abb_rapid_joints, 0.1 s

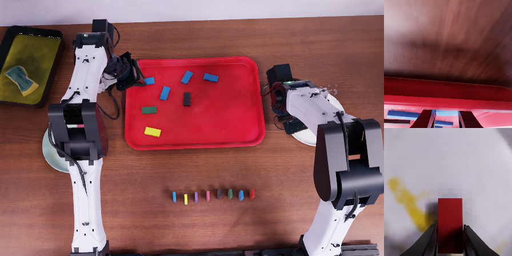R joints 5 116 73 -42 30 84, 382 -298 30, 12 -49 -86, -98 -19 -3, 19. L joints -1 154 139 -68 30 -104, 533 164 19, 9 -50 -86, 98 19 0, 19. Camera 27 28 902, 36 -1 -93, -4 -100 0
T_ROB_R: MoveAbsJ [4.5,115.5,72.8,-42.3,30.1,83.7], vmax, fine, tool0;
T_ROB_R: g_MoveTo 19.2;
T_ROB_L: MoveAbsJ [-1.2,154.4,138.8,-67.9,30.2,-103.6], vmax, fine, tool0;
T_ROB_L: g_MoveTo 19.4;

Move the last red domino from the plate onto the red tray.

T_ROB_R: MoveAbsJ [6.5,109.5,74.5,-45.8,29.5,81.8], vmax, fine, tool0;
T_ROB_R: g_MoveTo 12.7;
T_ROB_L: MoveAbsJ [-1.0,145.7,133.2,-67.2,31.1,-97.4], vmax, fine, tool0;
T_ROB_L: g_MoveTo 13.3;
